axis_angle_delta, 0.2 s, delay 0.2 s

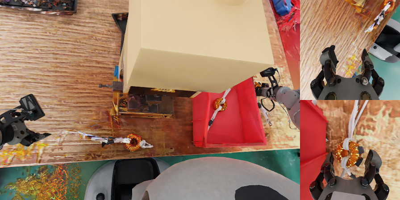R 451 -588 26, 48 7 -87, 14 -99 0, 99. L 260 403 177, 31 -50 -81, -85 -53 1, 74. Camera 151 196 880, 26 -22 -94, -6 -97 22

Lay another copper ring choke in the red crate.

right position: 0.0 0.2 -0.8; rotation: 0.17 -0.37 0.92 0.1; gripper: 9.8
left position: 0.0 0.0 0.0; rotation: 0.78 -0.08 -0.62 0.1; gripper: 7.5
